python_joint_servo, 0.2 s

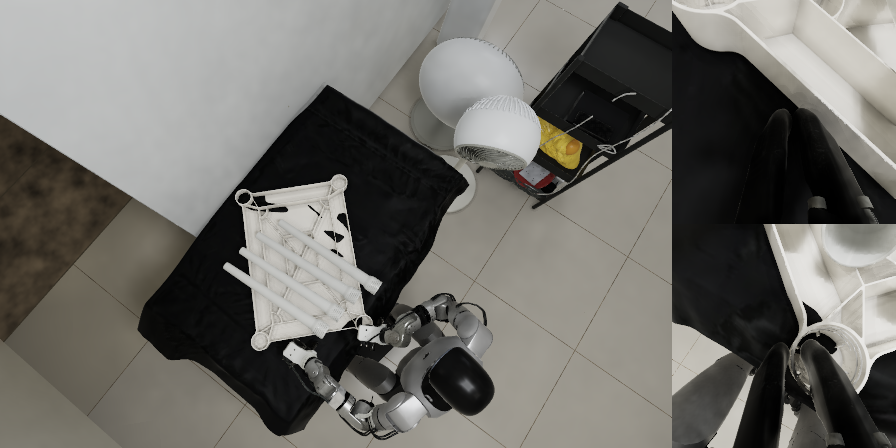R joints -30 -12 59 -19 77 56 -66, 209 71 35, 51 39 -77, 64 -76 4, 8. L joints -11 32 7 5 -44 50 9, 338 263 15, 72 4 -69, 18 -97 14, 0. Camera 279 118 1455, 18 -16 -97, -68 -73 0
right.servo_j([-0.529, -0.216, 1.023, -0.328, 1.345, 0.970, -1.155])
right.gripper.move(0.008)
left.servo_j([-0.190, 0.554, 0.120, 0.086, -0.770, 0.875, 0.151])
left.gripper.move(0.000)

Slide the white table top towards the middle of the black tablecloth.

right.servo_j([-0.503, -0.116, 1.022, -0.250, 1.348, 0.926, -1.235])
right.gripper.move(0.000)
left.servo_j([-0.337, 0.504, 0.082, 0.243, -0.734, 0.814, 0.127])
